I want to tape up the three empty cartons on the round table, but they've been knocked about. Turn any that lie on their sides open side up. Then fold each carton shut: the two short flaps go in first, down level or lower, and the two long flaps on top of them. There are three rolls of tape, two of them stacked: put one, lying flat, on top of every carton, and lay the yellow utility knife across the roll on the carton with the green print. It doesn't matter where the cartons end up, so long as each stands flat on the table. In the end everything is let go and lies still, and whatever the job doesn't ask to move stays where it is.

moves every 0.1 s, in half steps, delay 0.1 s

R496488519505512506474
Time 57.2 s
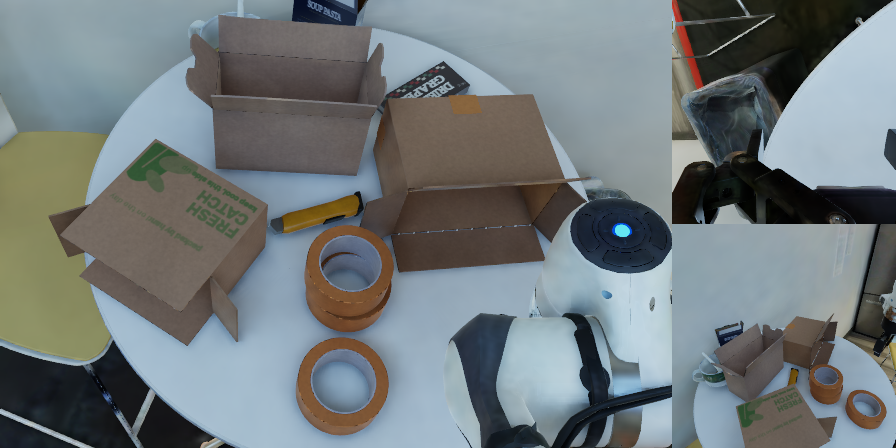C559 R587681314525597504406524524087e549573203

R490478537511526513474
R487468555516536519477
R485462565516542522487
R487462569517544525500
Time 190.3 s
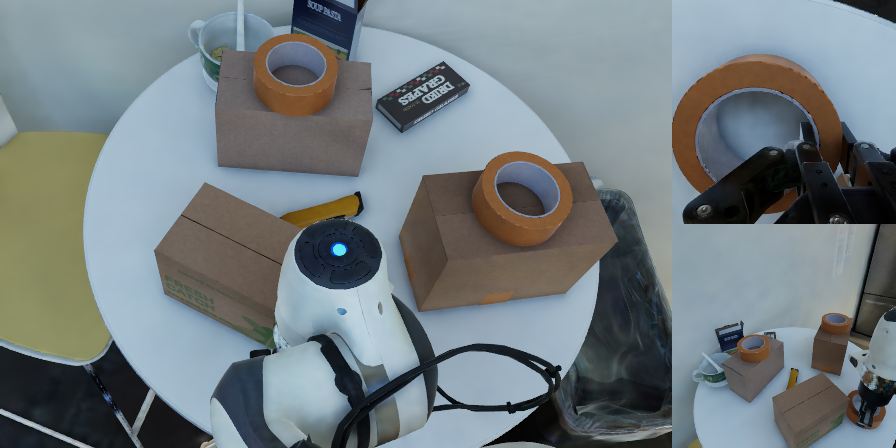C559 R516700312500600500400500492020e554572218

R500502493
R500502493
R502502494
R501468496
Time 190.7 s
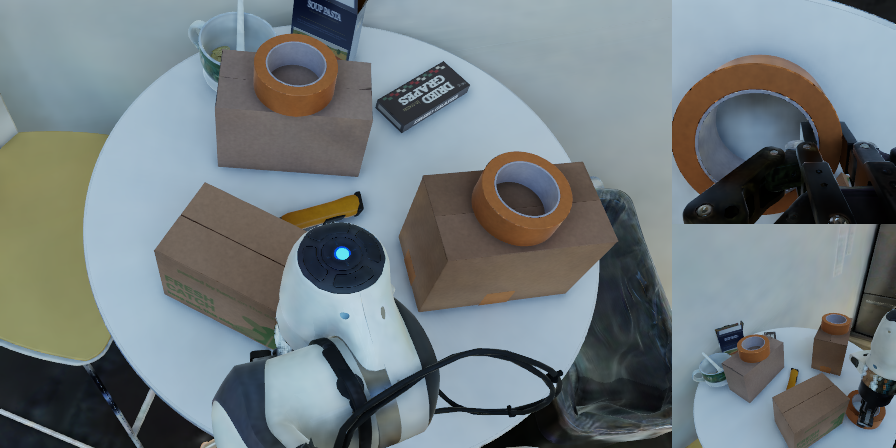C559 R516700311499600501400500492019e554572217

R498434496
R497400500
R494370505
R488352513
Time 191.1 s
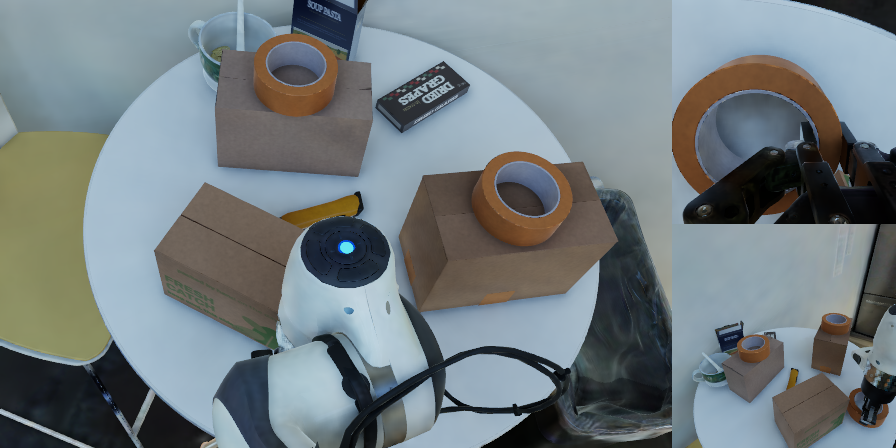C559 R516693311499600500400499492019e556572213

R483346517
R478346521
R474348526
R479388522
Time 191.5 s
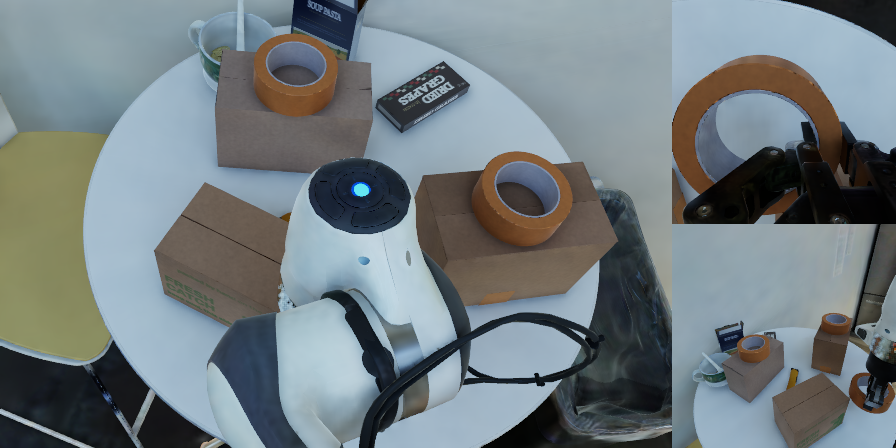C559 R514674313498600501400498491019e560573206

R484426515
R491460509
R494476505
R494478505
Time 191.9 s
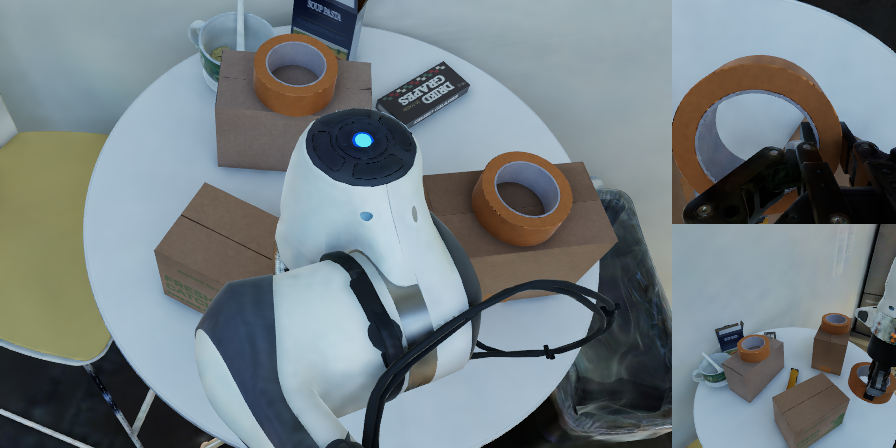C559 R513667314498600501400498491019e560573205

R494478505
R494480508
R496486509
R497496508
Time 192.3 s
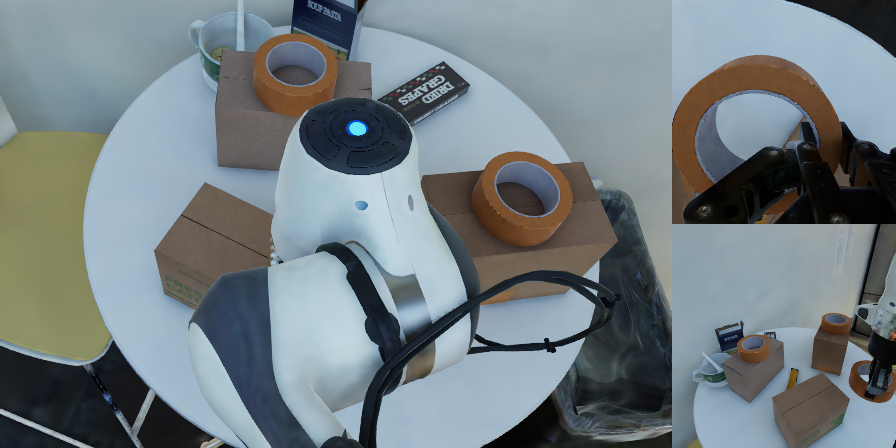C559 R512664314498600501401498490019e560573206

R501502506
R502504501
R503502500
hold
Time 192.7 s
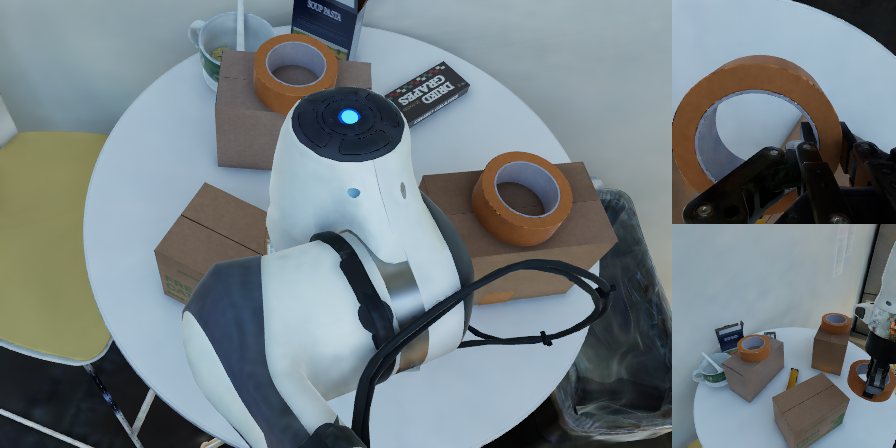C559 R512664315499600500400499491019e559573207

hold
hold
hold
hold
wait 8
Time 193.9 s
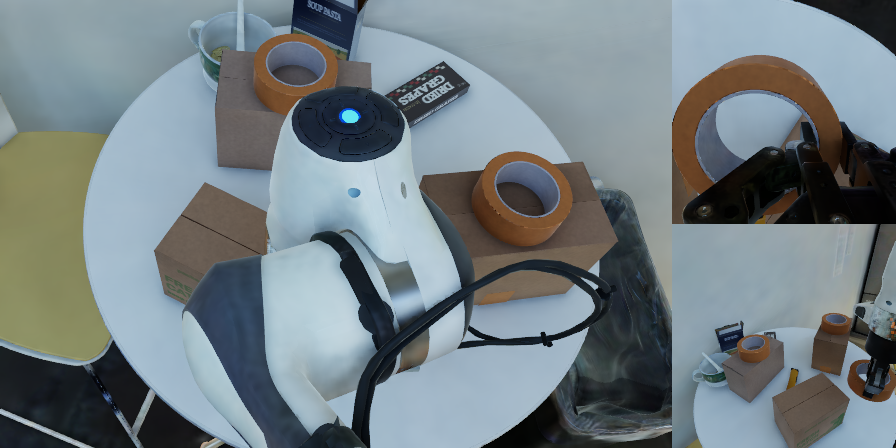C559 R512664315499600500400499491019e559573207

R503502500
R503504500
hold
hold
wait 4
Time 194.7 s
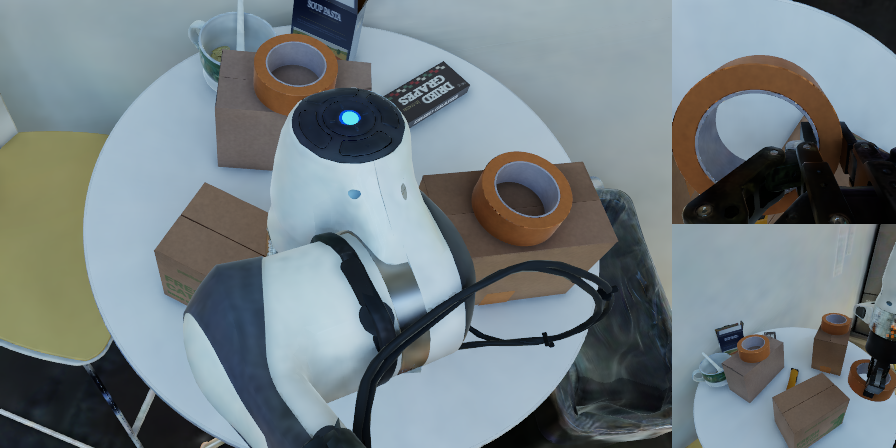C559 R512664314499600500400499491019e559573207

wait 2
R478496524
R457494543
R437492566
R439494564
R431498574
R424500578
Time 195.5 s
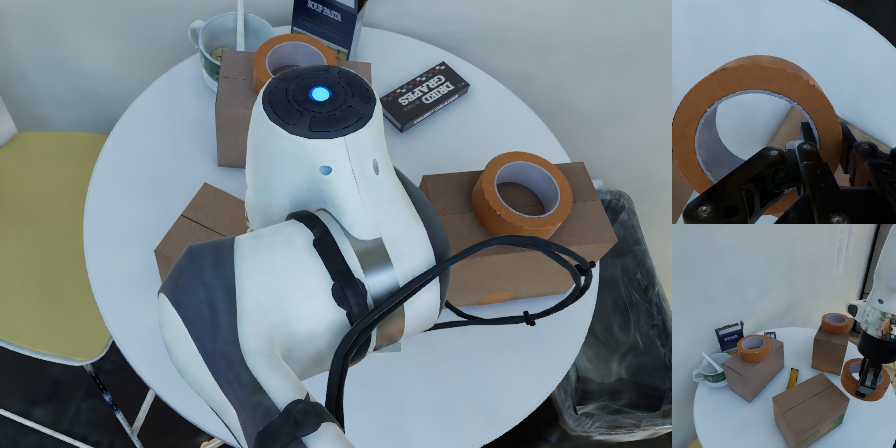C559 R507663319500600502400501491019e556572211

R413498585
R424500571
R421500571
R418500572495502504490
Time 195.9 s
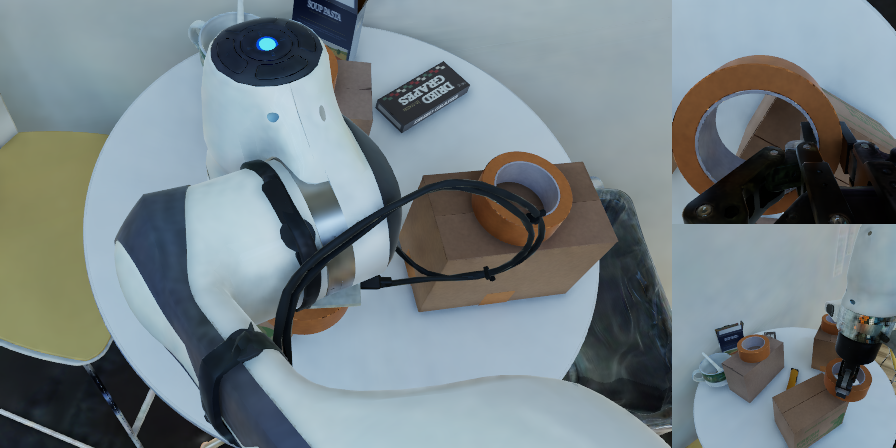C559 R500662329501600503400502490019e550572221

R410496576495502504490
R424498561494502505490
R424516561492502504490
R424530561492502504490
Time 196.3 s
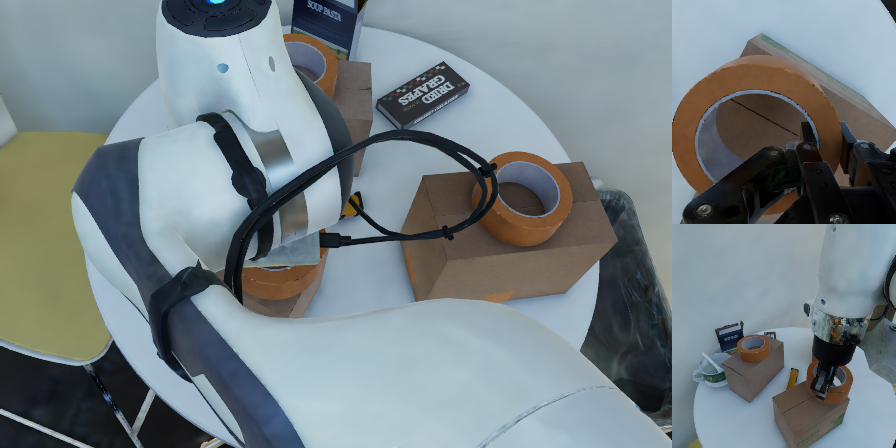C559 R491661338501600504400502490019e545573230

R436530547492502504490
R449540532492502504490
R464546519492502504490
R472542512494502505490
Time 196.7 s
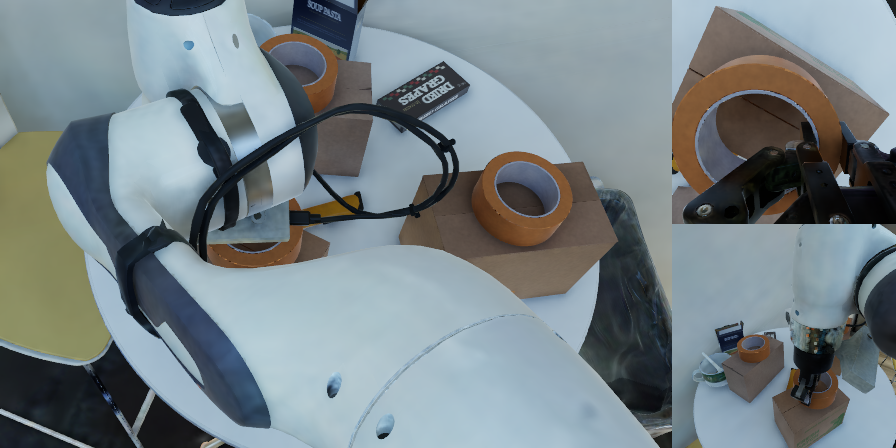C559 R486664343502600503400502491019e540575237

R476538510496502505490
R475526511498502506526
R476520510498502506526
R477514508498502506526
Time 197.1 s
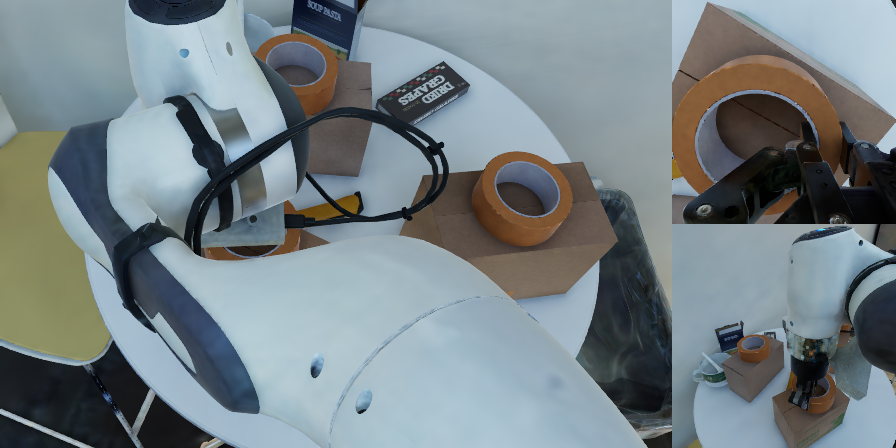C559 R485668344502600501400503491023e539576239

R478514506498502506519
R478514506498502506510
R478514506498502506500
R479514505498502506500
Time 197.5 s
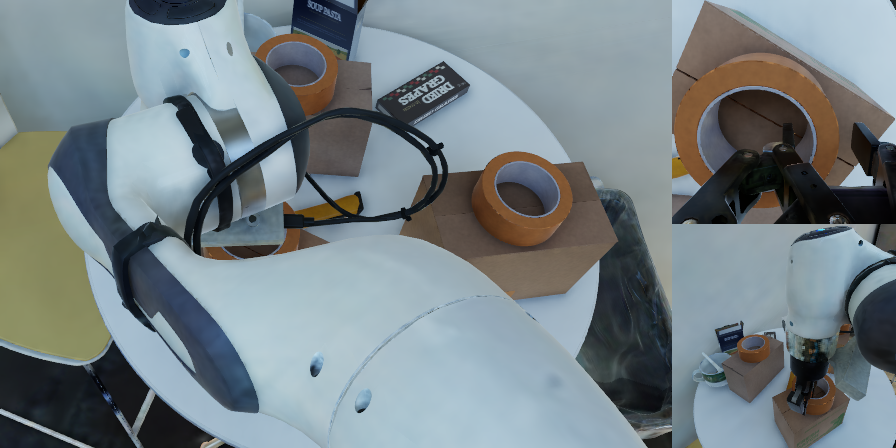C559 R485668344502600501400502491046e539576239

R484514505
R491508506
R496504505
R502498504
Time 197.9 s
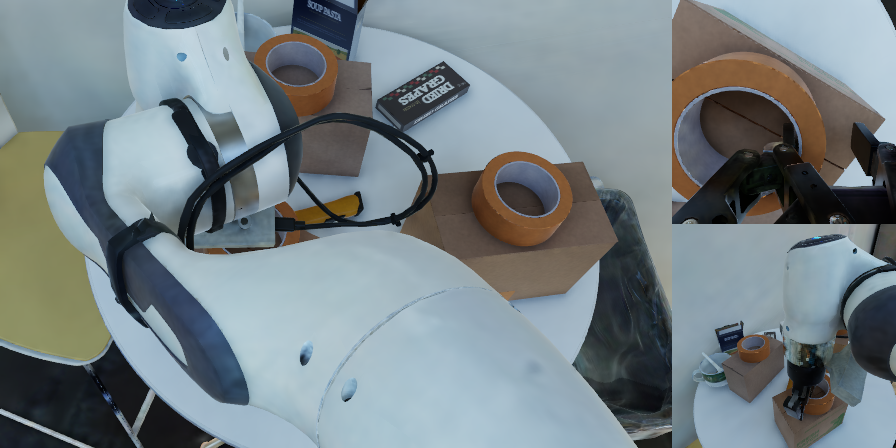C559 R482670344499600501400499491046e538577240

R503496502
R503496500
R502460497
R501422496
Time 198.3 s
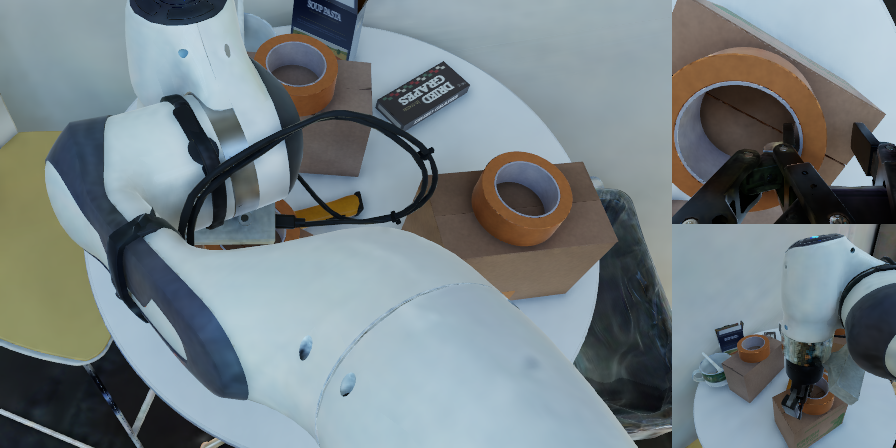C559 R482670345499600501400499492046e538577241

R502386494
R505364489
R508396486
R509438484
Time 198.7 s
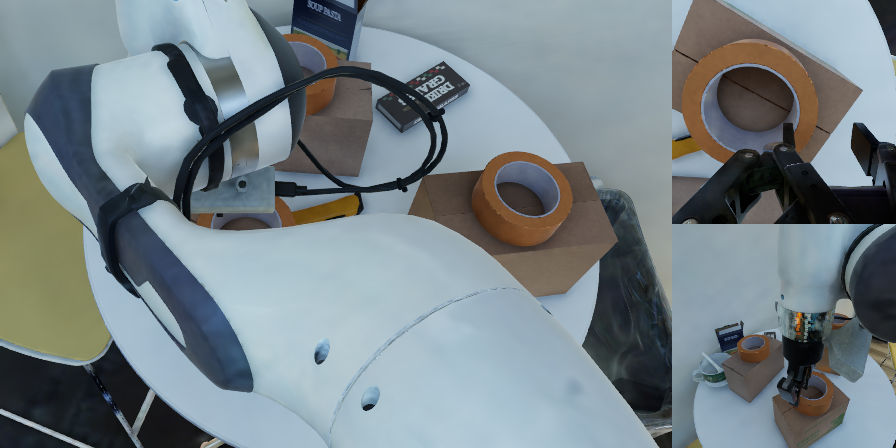C559 R481656347498600502400499492046e539577240

R509478484
R509498484495500496500
R507502488
R504500491
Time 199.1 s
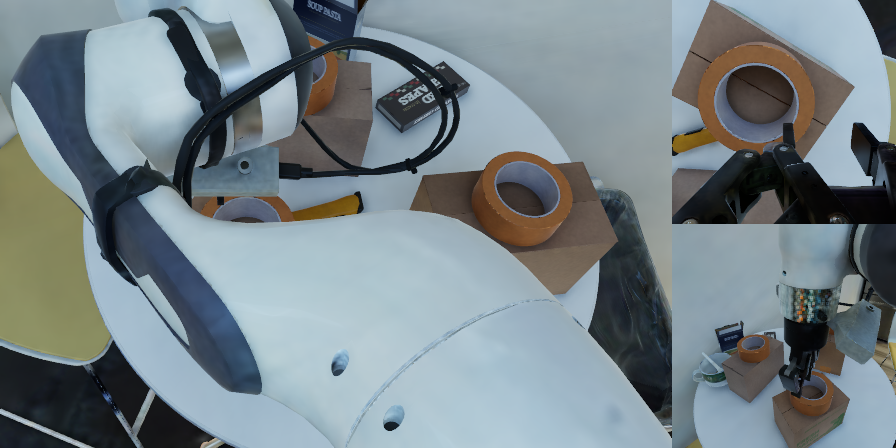C559 R482650345499600501400499492046e539576239

R504500495
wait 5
R503498500
R503498500
hold
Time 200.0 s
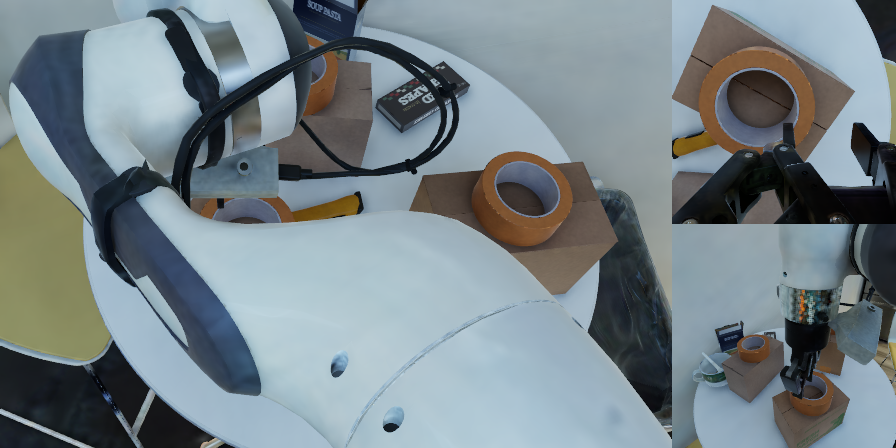C559 R482650345499600500400499492045e539576238

hold
hold
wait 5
R527490487500484497516
R552480473500468497516
